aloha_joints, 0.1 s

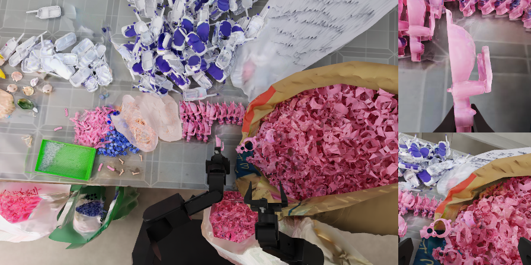R joints -32 38 28 -135 -10 -27 80, 429 -228 339, 96 -1 -28, 8 -96 28, 99. L joints 45 6 -63 71 34 62 -57, 540 -73 69, 62 -7 -78, 1 -100 10, 12. Camera 449 9 1509, 13 1 -99, 5 -100 0
[0.781, 0.097, -1.099, 1.243, 0.596, 1.089, -1.000, 0.12, -0.563, 0.660, 0.486, -2.352, -0.174, -0.476, 1.402, 0.99]

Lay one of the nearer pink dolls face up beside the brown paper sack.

[0.711, 0.079, -0.993, 1.390, 0.658, 1.110, -0.990, 0.07, -0.563, 0.660, 0.486, -2.352, -0.174, -0.476, 1.402, 0.99]
